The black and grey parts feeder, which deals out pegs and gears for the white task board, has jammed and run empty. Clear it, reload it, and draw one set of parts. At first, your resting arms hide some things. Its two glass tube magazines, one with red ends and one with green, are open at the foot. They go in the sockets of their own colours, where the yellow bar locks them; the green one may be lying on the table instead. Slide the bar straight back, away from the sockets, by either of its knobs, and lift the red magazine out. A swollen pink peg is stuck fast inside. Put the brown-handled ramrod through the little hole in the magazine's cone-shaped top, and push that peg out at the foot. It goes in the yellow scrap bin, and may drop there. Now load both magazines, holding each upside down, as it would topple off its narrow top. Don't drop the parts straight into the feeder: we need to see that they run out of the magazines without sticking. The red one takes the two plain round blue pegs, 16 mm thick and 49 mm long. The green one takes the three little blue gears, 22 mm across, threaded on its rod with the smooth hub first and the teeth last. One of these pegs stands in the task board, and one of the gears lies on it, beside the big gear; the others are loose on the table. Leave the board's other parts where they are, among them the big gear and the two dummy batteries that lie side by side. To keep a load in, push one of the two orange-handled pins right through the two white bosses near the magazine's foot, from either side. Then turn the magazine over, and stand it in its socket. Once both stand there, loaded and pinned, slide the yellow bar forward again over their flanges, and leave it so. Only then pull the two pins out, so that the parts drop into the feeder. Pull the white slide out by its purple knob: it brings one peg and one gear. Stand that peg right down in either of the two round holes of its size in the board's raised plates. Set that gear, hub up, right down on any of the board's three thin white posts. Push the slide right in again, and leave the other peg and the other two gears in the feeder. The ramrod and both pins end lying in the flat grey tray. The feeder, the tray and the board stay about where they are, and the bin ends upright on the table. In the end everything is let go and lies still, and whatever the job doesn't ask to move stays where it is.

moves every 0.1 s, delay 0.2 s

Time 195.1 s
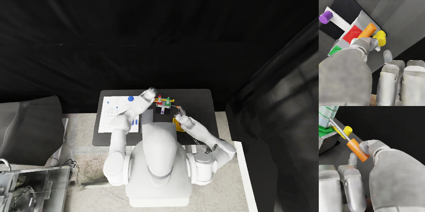C567 R541779366464507593507401510014e603730267 L485782395492600502517499598021e431714308

R498502499499500502490e499501500
R489508497497501507490e496505501
R476514493494502514490e491510502
R464519489491502520490e486515503
R455522486489504525490e482518503
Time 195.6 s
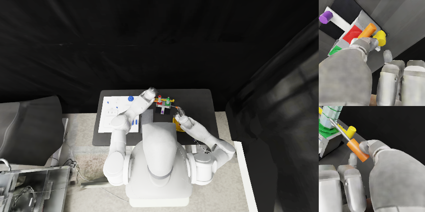C567 R538782366464507593515402514014e602732267 L485782395492600502517499598021e431714308

R447523483486506528490e477521503
R441522480484507531490e474523502
R438519479482509533490e471523501
R438517478480512533490e468523500
